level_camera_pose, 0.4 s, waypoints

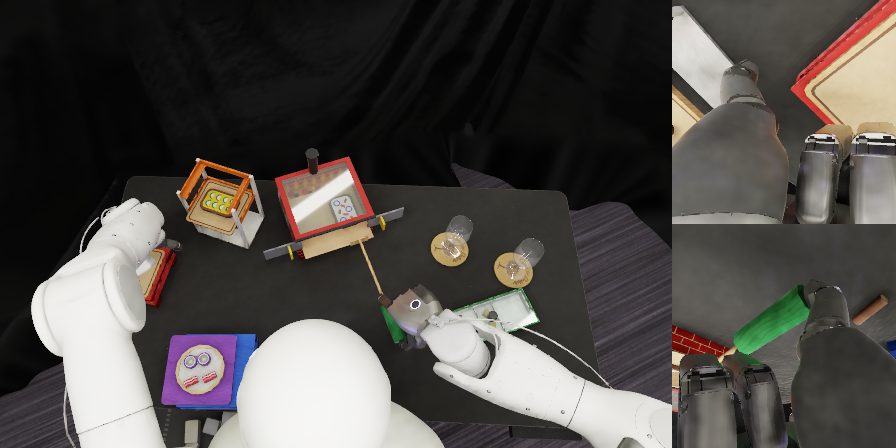R 126 1034 300, -2 99 14, 33 14 -93, 80, tips -59 -53 202, -59 -148 199, -28 -76 99, -8 -78 93, 10 -84 81. L -424 1069 485, 26 96 -10, -91 28 30, 92, tips -58 48 200, -59 159 199, -19 77 101, 2 79 94, 20 86 84. Camera 1165, -1 89 46, 100 1 0
R531758325498599514533514407080t500500500i500500500m500500500r500500500l500500500 L394767371526596490409528530092t500500500i500500500m500500500r500500500l500500500

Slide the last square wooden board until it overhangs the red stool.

R531758325498599514533514407036 L393768368526596490409528530095
